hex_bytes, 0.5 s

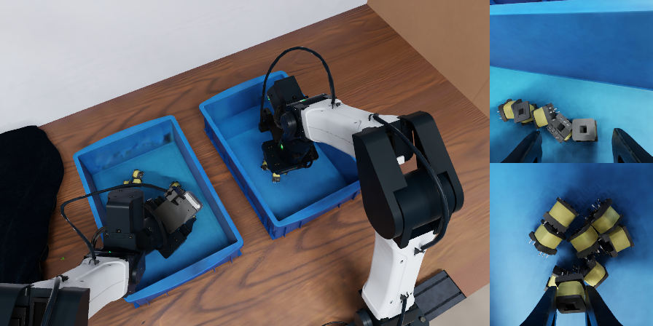R 76 780 482, -14 97 19, 93 6 36, 15. L -131 779 367, 42 61 67, 68 28 -68, 46. Camera 834, 0 85 53, 100 0 0

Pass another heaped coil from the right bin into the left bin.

9EF6634DFBA6675627E82C4C7508136F0B1A7BB80F
